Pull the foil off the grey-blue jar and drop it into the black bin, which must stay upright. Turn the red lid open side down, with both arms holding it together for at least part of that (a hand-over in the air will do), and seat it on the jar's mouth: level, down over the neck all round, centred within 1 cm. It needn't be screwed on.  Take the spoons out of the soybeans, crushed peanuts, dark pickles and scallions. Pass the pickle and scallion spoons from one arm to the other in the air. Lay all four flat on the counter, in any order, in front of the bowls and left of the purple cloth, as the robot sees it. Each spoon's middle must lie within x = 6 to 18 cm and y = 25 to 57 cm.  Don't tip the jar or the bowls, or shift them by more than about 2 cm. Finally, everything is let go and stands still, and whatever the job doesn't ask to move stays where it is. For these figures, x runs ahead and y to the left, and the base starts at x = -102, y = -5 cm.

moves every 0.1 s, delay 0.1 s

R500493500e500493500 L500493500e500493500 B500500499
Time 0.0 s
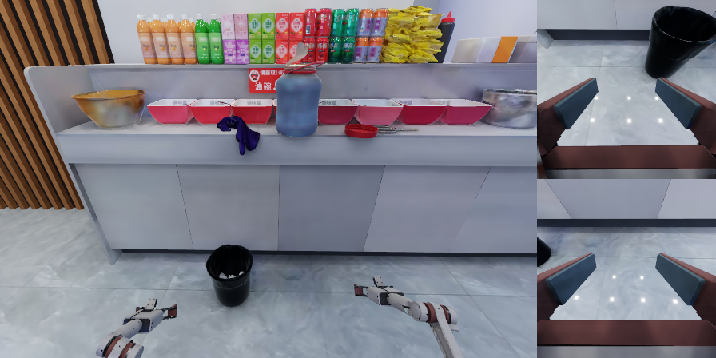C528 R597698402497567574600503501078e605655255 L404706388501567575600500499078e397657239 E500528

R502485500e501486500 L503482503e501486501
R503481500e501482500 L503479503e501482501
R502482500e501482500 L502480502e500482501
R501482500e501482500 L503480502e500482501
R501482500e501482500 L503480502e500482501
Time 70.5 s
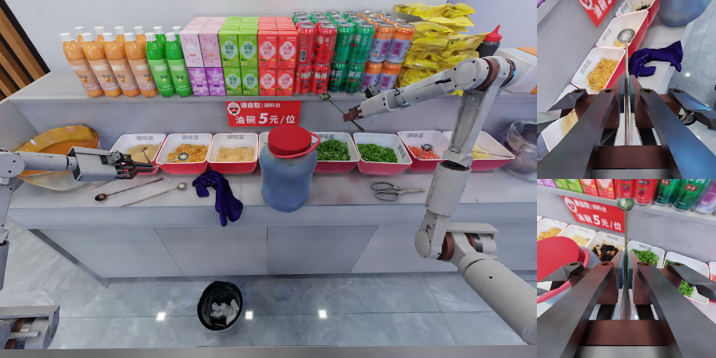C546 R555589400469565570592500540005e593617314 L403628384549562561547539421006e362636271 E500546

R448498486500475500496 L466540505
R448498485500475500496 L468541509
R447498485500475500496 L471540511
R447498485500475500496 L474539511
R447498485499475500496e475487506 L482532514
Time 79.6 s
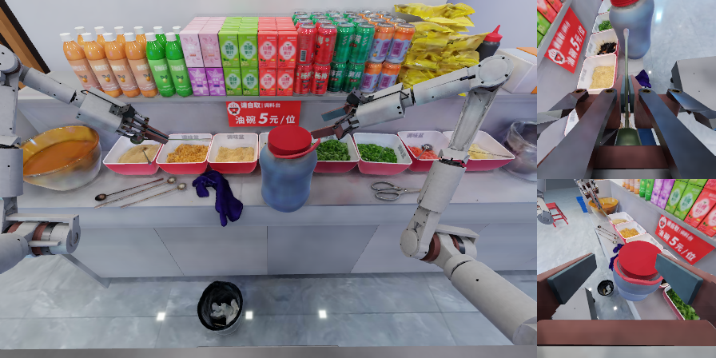C546 R530581374424554537544500590077e585617313 L422601386568569524508526404005e368608307 E500546

R523500494501508503500 L442524496509489501496
R519500495501506503500 L442523496509489501496
R514500496500504502500 L442524495509489501496
R510500497500503501500 L442524496509489501496
R505499499 L444527497508490501496
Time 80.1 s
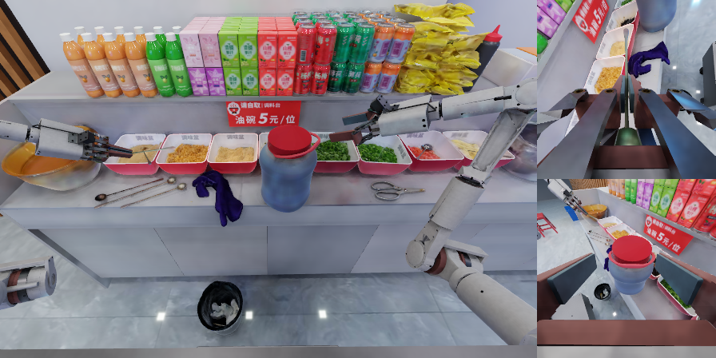C546 R540580371427550546554501584077e589623309 L392613384559564549526543413005e358623286 E500546

L446530499507491501496
L453533501505494500496
L459534503503496500496
L465536506501497500496
L469537507500498500496
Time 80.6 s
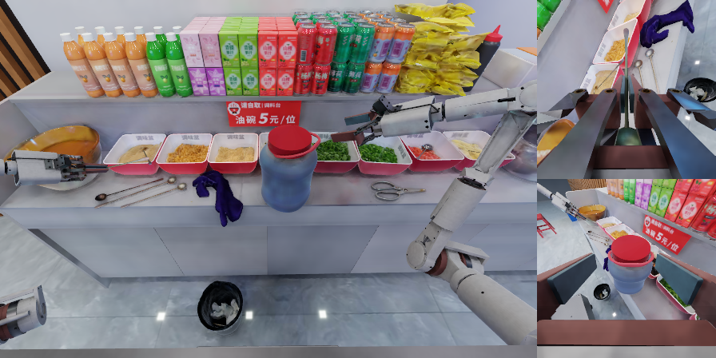C546 R541580371427550547555500584077e589623309 L366629385552559563535553422005e357632271 E500546

L470539509
L471539509
L474537510
L476534512
L484528515
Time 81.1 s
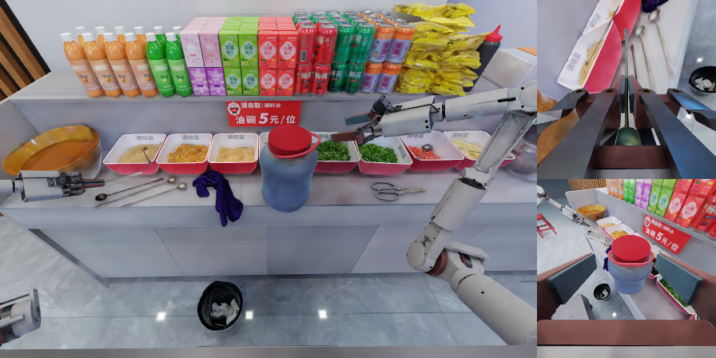C546 R541580371427550547555501584077e589623309 L351650389551559563536552423005e355632270 E500546

L491522518
L495517515
L496513510
L498511507
L499510506
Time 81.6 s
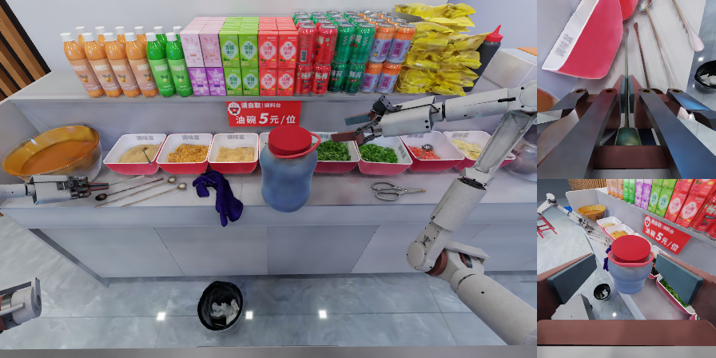C546 R541580371427550547555501584077e589623309 L346661396551559563536552422005e355629274 E500546

L499505503
hold
hold
hold
L500499501500500500514
L500499500500500500514
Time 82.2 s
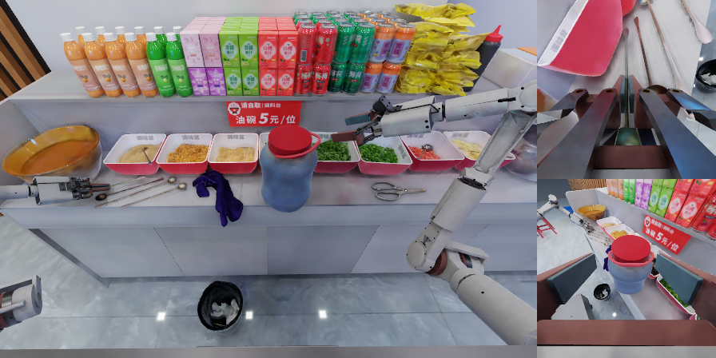C546 R541580371427550547555501584077e589623309 L346663397551559563536552422005e355628275 E500546

L500500500500500500511
hold
hold
hold
hold
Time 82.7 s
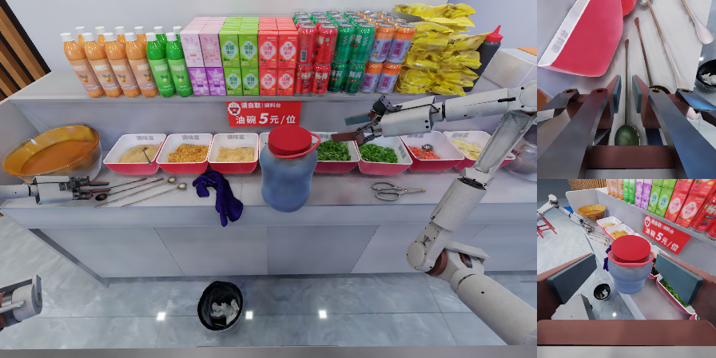C546 R541580371427550547555501584077e589623309 L346663397551559563536552422016e355628275 E500546

L502491495
L504483490
L505475487
L506471484500499499500
L508467481496494497540
L511466479492490495540
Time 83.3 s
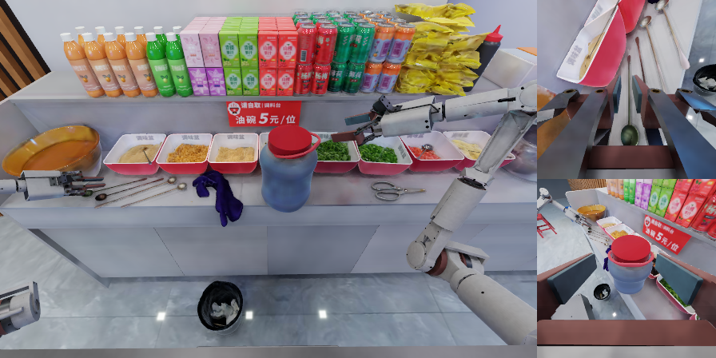C546 R541580371427550547555501584077e589623309 L349650392550558564539551423022e355630272 E500546

L514465477488486493540
L515464477484483491530
L516463477484482491519
L515464477484481491508
L514465480486483492500
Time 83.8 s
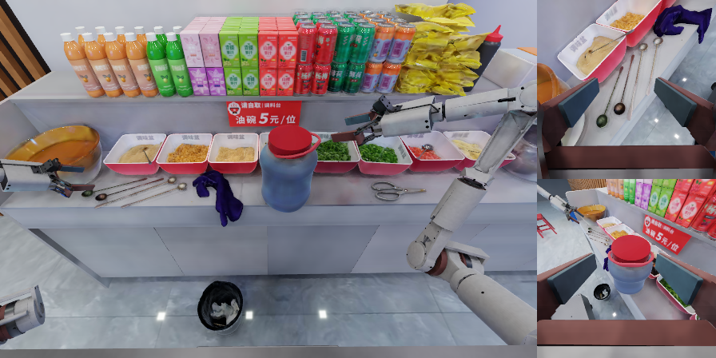C546 R541580371427550547555501584077e589623309 L356632379542568560568520430076e357632271 E500546

L513469483488485492500
L510477488491490494500
L506484492495494497500
L503492496497497499500
L501497500
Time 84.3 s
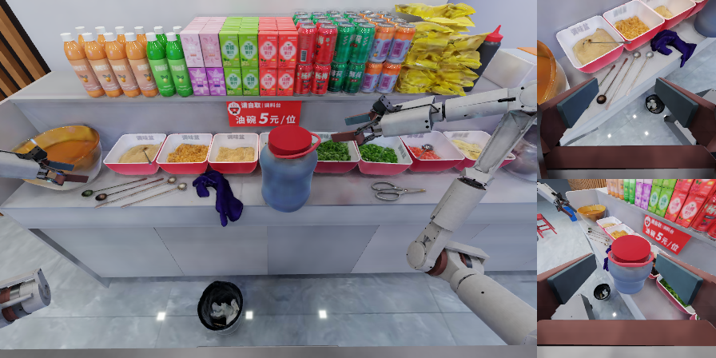C546 R541580371427550547555501584077e589623309 L362620371537574556583500444076e357628278 E500546

hold
hold
hold
hold
hold
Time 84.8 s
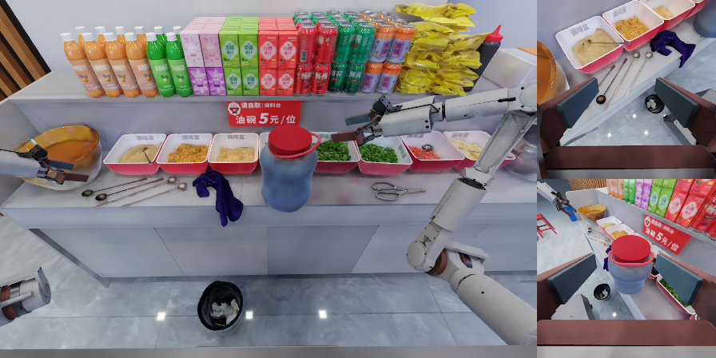C546 R541580371427550547555501584077e589623309 L362620371537574555583500444076e357628279 E500546

hold
hold
hold
hold
hold
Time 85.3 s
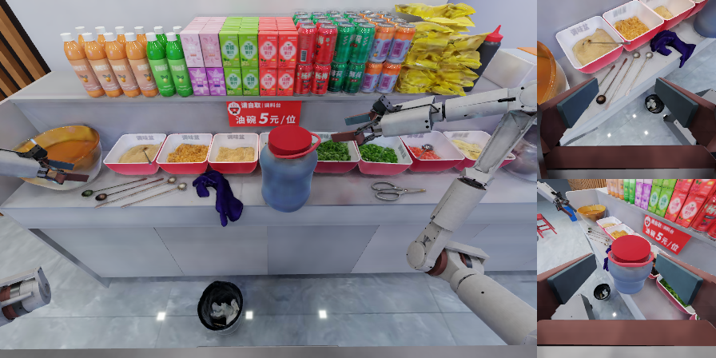C546 R541580371427550547555501584077e589623309 L362620371537574555583500444076e357628279 E500546

hold
hold
hold
hold
hold
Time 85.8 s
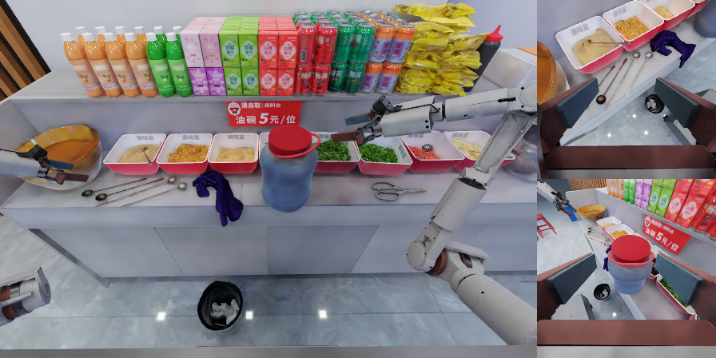C546 R541580371427550547555501584077e589623309 L362620371537574555583500444076e357628279 E500546

done
